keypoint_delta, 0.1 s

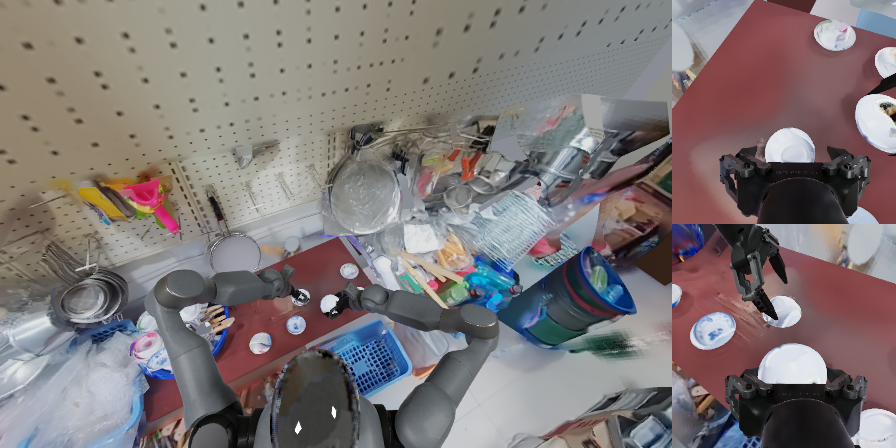R -7 1210 593, -56 77 30, 48 0 88, 94. L -136 1208 646, 30 89 35, 79 -2 -62, 101. Camera 1245, 1 75 66, 100 -2 0

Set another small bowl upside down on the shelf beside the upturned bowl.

R519465496483472518465482487 L486453499533471493526509493
